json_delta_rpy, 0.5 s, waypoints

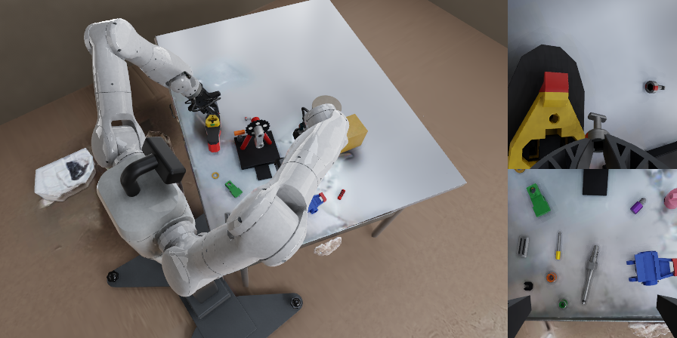R 391 -122 334, -5 21 -98, 94 -32 -12, 89. L 407 392 104, 41 -16 -90, 82 -36 44, 17. Camera -6 -449 1199, 30 41 -86, 81 -59 0

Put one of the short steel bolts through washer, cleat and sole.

{"right": {"position": {"x": 0.0, "y": 0.1, "z": -0.1}}, "left": {"position": {"x": -6.4, "y": 0.9, "z": 4.2}, "rotation": {"roll": -3.6, "pitch": 1.1, "yaw": 3.2}, "grip": 0.00}}
